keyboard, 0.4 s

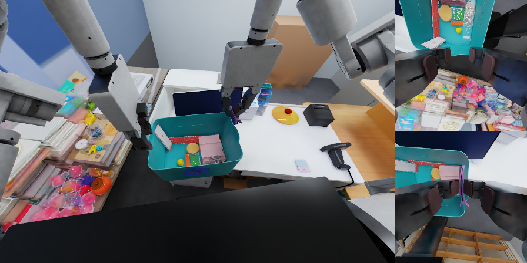R 156 425 400, 0 100 0, 99 0 13, 18. L -193 424 261, -1 100 0, 17 0 -98, 59. Base. Head -9 54. Camera 751, 0 81 58, 100 0 0

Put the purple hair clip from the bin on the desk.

R> d98 f5 w11 x1 L> d74 f48 w30 q4 x1 B 0 0 -0.1
